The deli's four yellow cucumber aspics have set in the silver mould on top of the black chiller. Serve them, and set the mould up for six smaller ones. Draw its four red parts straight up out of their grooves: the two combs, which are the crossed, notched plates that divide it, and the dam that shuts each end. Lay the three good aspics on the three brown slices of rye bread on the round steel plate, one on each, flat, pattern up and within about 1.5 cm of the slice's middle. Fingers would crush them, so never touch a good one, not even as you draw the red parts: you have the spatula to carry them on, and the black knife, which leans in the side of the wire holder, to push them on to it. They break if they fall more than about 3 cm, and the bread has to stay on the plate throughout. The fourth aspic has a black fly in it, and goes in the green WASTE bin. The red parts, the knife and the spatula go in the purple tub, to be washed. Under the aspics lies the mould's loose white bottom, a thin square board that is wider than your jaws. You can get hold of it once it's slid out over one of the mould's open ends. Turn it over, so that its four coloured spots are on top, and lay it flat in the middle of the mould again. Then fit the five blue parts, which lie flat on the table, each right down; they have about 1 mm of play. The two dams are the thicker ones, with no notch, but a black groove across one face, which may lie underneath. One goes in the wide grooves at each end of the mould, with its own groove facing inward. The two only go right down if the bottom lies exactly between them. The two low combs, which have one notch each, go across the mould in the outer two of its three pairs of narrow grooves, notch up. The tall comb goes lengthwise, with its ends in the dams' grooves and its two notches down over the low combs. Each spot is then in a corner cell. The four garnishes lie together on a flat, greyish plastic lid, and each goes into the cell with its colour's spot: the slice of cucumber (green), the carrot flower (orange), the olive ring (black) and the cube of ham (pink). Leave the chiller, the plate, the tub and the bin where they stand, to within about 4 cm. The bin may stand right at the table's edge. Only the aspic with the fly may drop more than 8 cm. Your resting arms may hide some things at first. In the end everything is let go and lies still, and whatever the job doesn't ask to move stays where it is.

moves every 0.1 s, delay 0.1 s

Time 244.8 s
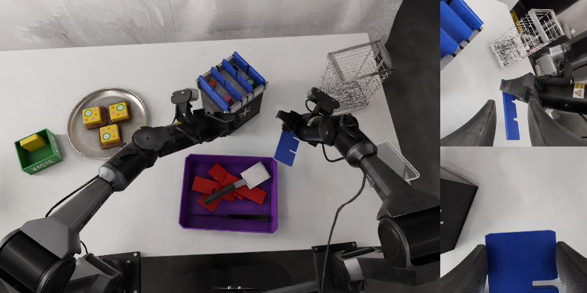C567 R543694346479588543586538465055 L503660337576543548561428467027

R443429512517505523490
R446429512517505522490
R455436512516505519490
R463442511515504517490
R477453510513503512490
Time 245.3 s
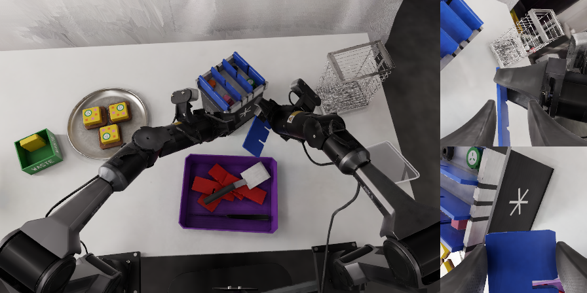C567 R522679347462576553572560465055 L503660337576543548561428467027

R487461509511502508490
R493466508510502506490
R495468507509501505490
R496468507510501505490
R496468507510501505490
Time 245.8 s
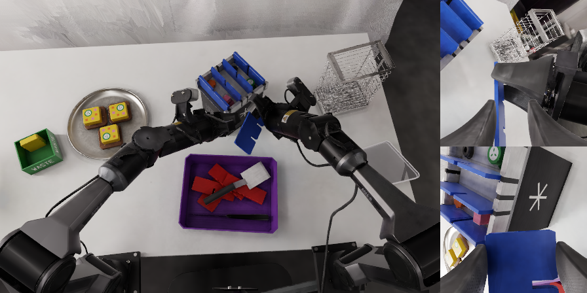C567 R519676347460573555568564464055 L503660337576543548561428467027

R497473507508501504490
R498484504505500502490
R499494501
hold
hold
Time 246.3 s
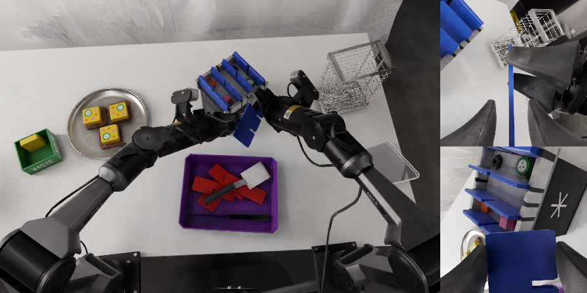C567 R518668349457566561565570470055 L503660337576543548561428467027

hold
L509506505
L518511510500499500500
L525514514500498500500
L526515516500497499500
L517509513501497499500
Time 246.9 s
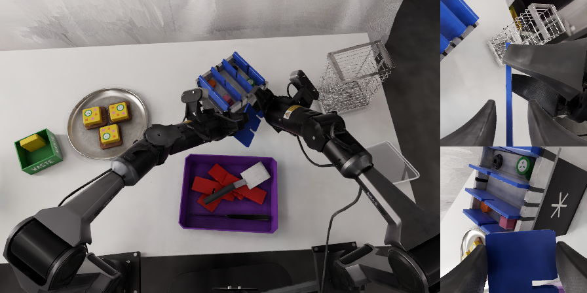C567 R518668349457566561565570470055 L508663339577544547561428467027

L508504508
L502500504
L500499502
L500499502500499500474
L500500502500499500474
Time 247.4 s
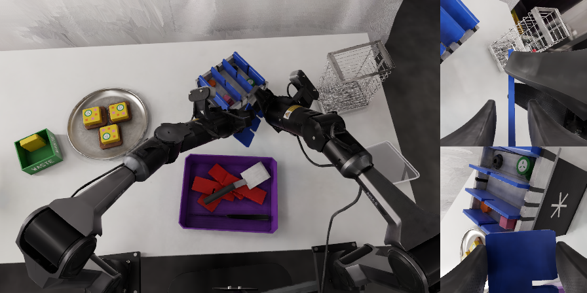C567 R518668349457566561565570470055 L512666342576543549562428468020

L500500501500499500487
hold
hold
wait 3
R500501500499500500516
R500501500499500500516
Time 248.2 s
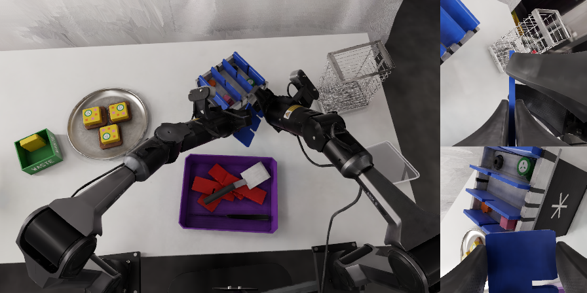C567 R518668349457566562565570470056 L512666343576543550562428469005

R500501500499500500514
hold
hold
hold
hold
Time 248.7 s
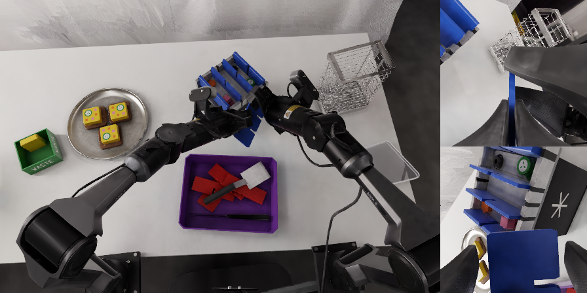C567 R518668349457566561565570470070 L513666342575543550562429467005

R506491491
R512482483
R516480478504496495500
R520484478506494490500
R521496481510488482500 L486498502506504506496
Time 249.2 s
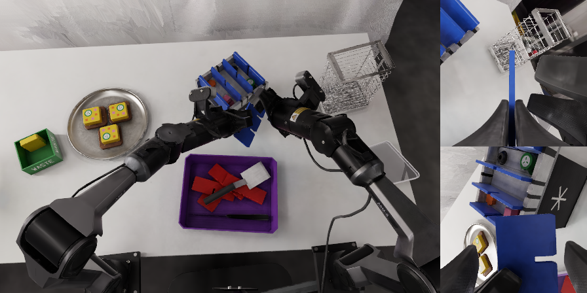C567 R520662344456565561566570473070 L513666342575543550562428468005

R521505484512484476500 L473495504512509512496
R521510486514482472500 L468493514517513519496
R520511487515481471500 L469491521519515522496
R520510487515480471500 L480489533520516523496
R519508488516480472500 L488491541520516524496
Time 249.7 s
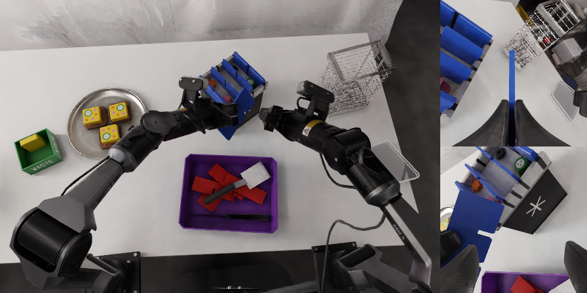C567 R526663338461567563585552497070 L504664346574548547568444452005

R518506489517480472500 L497495551520515525496
R519505490518480472500 L503497557520514525496
R518505491517481474500 L507498558519511521496
R517505492516482475500 L509499555518509518496
R512503496511489483500 L505506542514505511496
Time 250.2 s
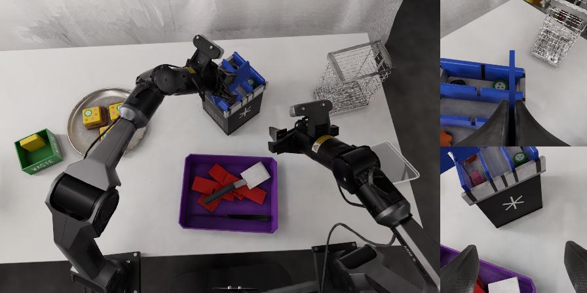C567 R534666332466566566593513535070 L504662369566560545564486425005

R508501499507494491500 L501512531511503506496
R505500501504499497500 L499509517508501502496
R504499502503500498500 L499501512506500500496
R503500502 L499495507504499499496
R502500502 L499494505503499499496
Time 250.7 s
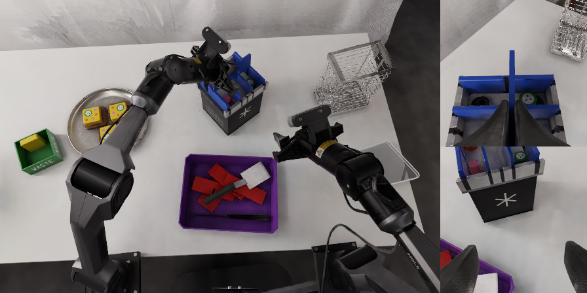C567 R536667331467565568590500543070 L505667377563561547561498421005

R502500501 L499494505503498499496
L499494505503498499496
L499495504
L500496502
L500498500
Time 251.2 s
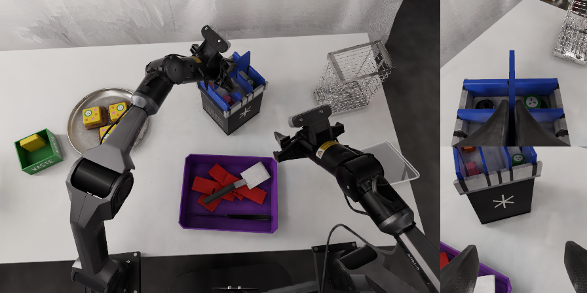C567 R536667331468564569591499542070 L504666379563560549562500421005

hold
hold
hold
hold
hold
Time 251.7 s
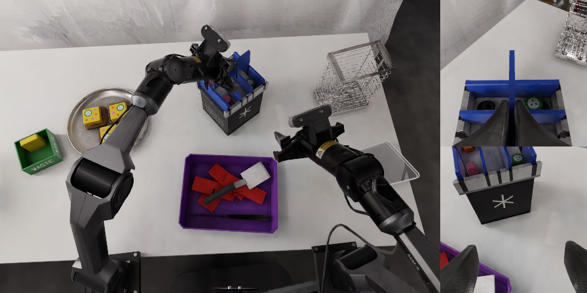C567 R536667331468564569591499542070 L504666379563560550562500422005

hold
hold
hold
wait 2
L499505500
L499509500499501500496
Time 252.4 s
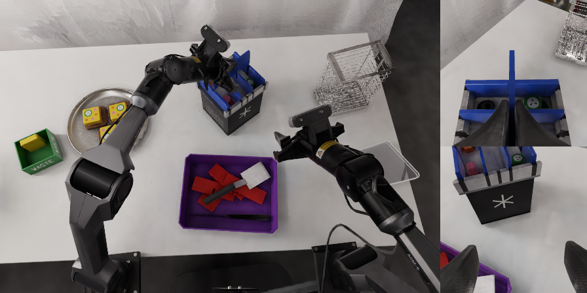C567 R536667331468564569591499542070 L504666379563560550562500422005

L499511500
L500510500
L499510501
L499509501
L499512501498500502496
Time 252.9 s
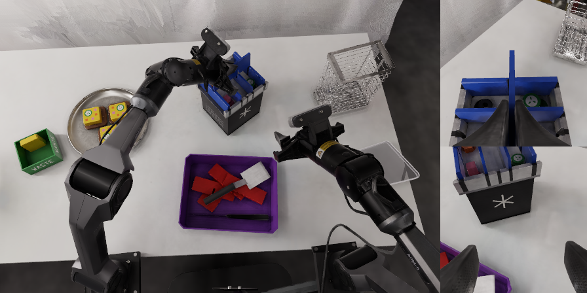C567 R536667331468564569591499542070 L504668378564559550561500421005

L499515500497500503496
L500515500496500503496
L500516501496500504496
L500515500496501504496
L500514500497501503496
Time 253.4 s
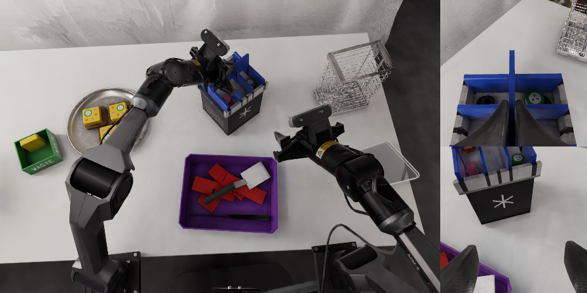C567 R536667331468564569591499542070 L504669379562560550562500422005

L500513499497501503496
L500513499497501503496
L500513499497501503496
L500513500497501503496
L500511499497501502496
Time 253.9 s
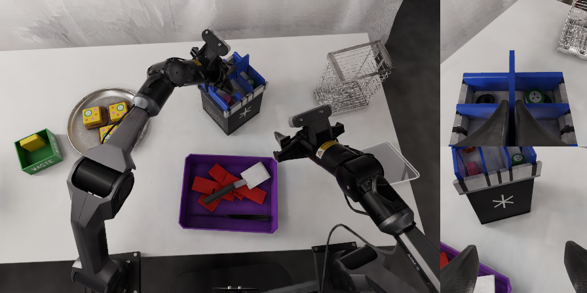C567 R536667331468564570591499542070 L504670379562561549562500422005

L500506499
L500502498
L500501498
L500501498
hold
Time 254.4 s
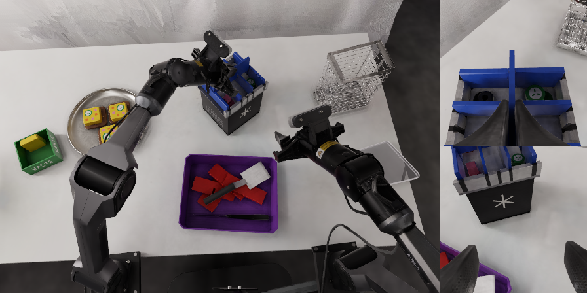C567 R536667331468564570591499542070 L504672379561563548562500421005

L500506498499501501496
L500511498498501502496
L499515497
L498519497
L498521497
L498522497
L498520497
L498520497
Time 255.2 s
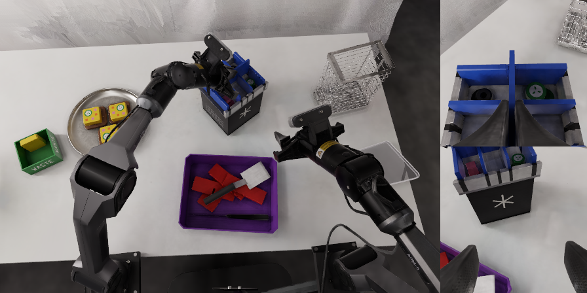C567 R536667331468564570591499542070 L504675379561563548562500421005

L499521498
L499519498
L500518499497500503496
L502515500496500505496
L502512500496500504496
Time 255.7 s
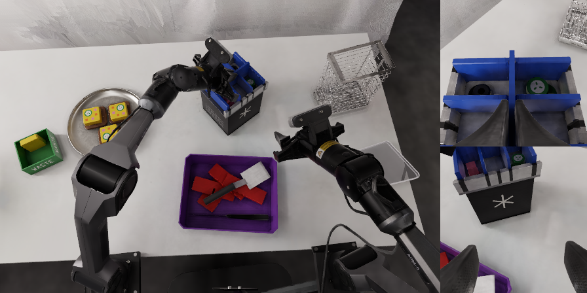C567 R536667331468564570591499542070 L504678379561564548562500421005

L500510500497500504496
L499511499498501502496
L499511499
L499511499
L501511499
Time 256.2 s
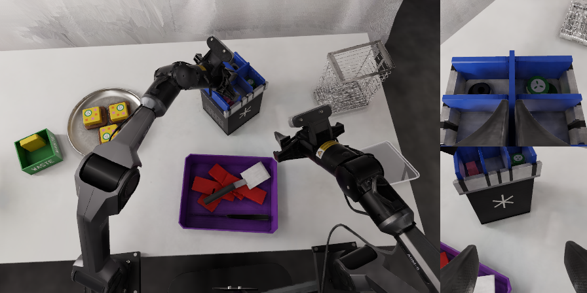C567 R536667331468564570591499542070 L505678379559566547562500422005

L501510499
L500509499
L500509499
L500508499
L499500501500499499514
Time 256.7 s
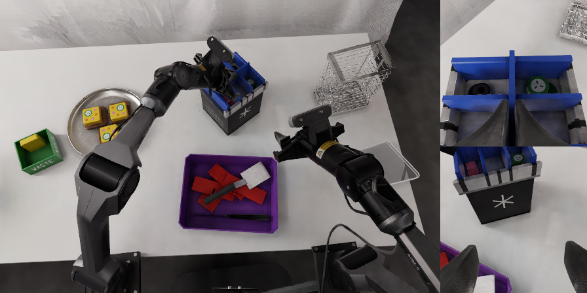C567 R536667331468564570591499542070 L505678379559566547561500421005

L498493503501499498514
L496476500501499498511
L493459498502499498500
L490444496502498498500
L488431496504498497500
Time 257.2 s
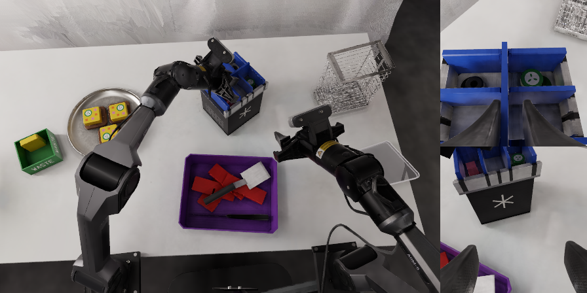C567 R536667331468564570591499542070 L504679377559569542560497420018

L480436482507494496540
L472449467508491496540
L464466454508488496538
L461475450508486496519
L460477448509485495507
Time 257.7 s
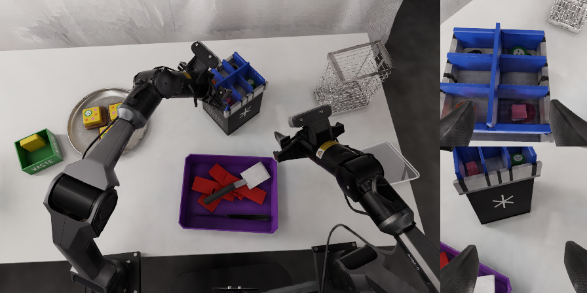C567 R536667331468564570591499542070 L496670366556571543564496423063

L461477448509485495500
L462477448509486495500
L462478448509486495500
L463479451509487496500
L466480454509488496500
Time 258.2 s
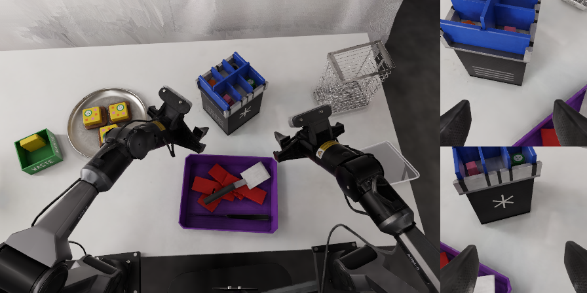C567 R536667331468564570591499542070 L478672338546571553578497437070

L472479463509490495500
L478479471509491495500
L489477486509494494500
L497476497508496494500
L501476503508499495500
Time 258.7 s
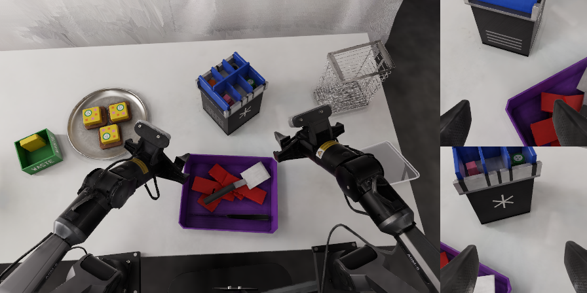C567 R536667331468564570591499542070 L467673322538571559585499447070

L503476504508499495500
L503476504508500495500
L504476504508499494500
L503479504507500496500
L503485504505500497500
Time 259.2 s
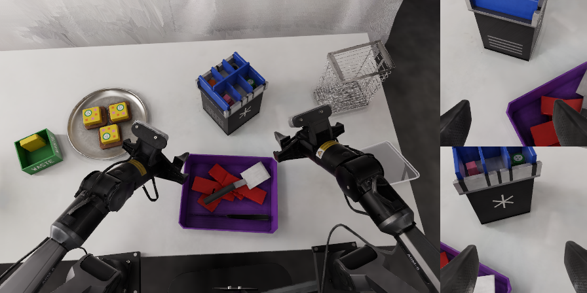C567 R536667331468564570591499542070 L467670322539568562585499447070

L502491503503500498500
L501495502
L501498501
hold
hold
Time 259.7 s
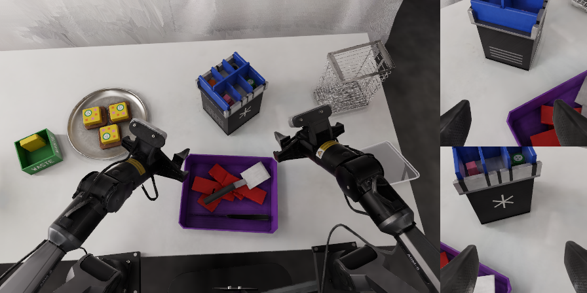C567 R536667331468564570591499542070 L468667323540565564585499447070

hold
hold
hold
hold
hold
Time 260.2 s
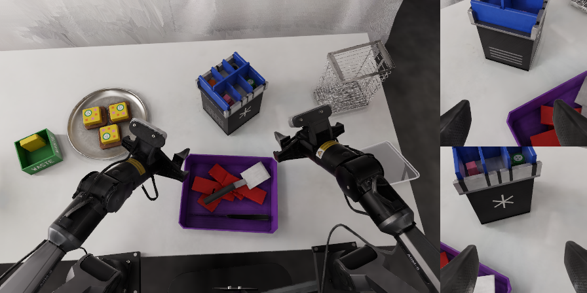C567 R536667331468564570591499542070 L468667324540565564585499447070

hold
hold
hold
hold
hold
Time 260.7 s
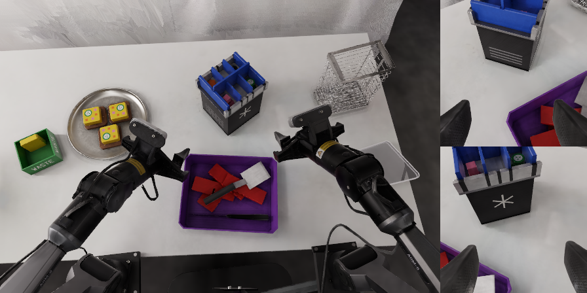C567 R536667331468564570591499542070 L468667323540565564585499447070

hold
hold
hold
hold
hold
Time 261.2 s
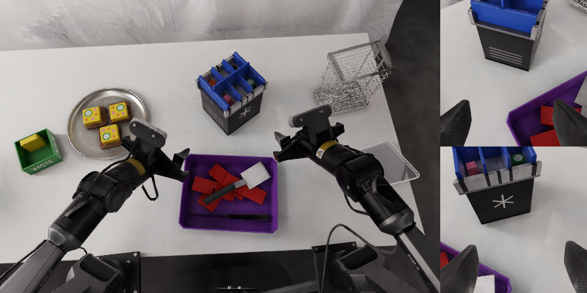C567 R536667331468564570591499542070 L468667323540565564585499447070

done
